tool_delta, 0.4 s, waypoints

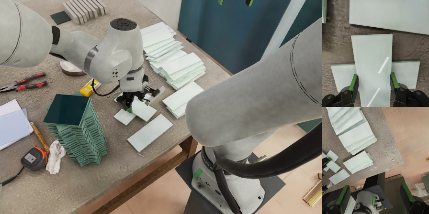R 227 388 684, -14 99 -7, 97 15 17, 91. L -92 693 523, 0 100 0, -60 0 -80, 60. Camera 710, 0 80 59, 100 -1 0

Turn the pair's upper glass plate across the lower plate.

R500500500 L499501499499500500521
